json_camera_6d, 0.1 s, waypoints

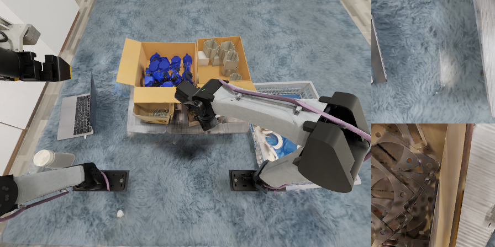R 89 -19 591, 19 14 97, 41 89 -20, 30. L -385 -141 408, 3 -10 99, 100 0 -3, 94. Camera 618, -1 -38 -93
{"right": {"position": [0.089, -0.019, 0.591], "rotation": [0.893, -0.436, -0.116, 0.408, 0.890, -0.205], "gripper": 0.030}, "left": {"position": [-0.385, -0.141, 0.408], "rotation": [0.001, -0.995, -0.099, 0.999, 0.004, -0.032], "gripper": 0.094}}

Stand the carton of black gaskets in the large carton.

{"right": {"position": [0.089, -0.018, 0.595], "rotation": [0.902, -0.421, -0.098, 0.396, 0.896, -0.200], "gripper": 0.030}, "left": {"position": [-0.385, -0.141, 0.408], "rotation": [0.001, -0.995, -0.098, 0.999, 0.004, -0.032], "gripper": 0.094}}
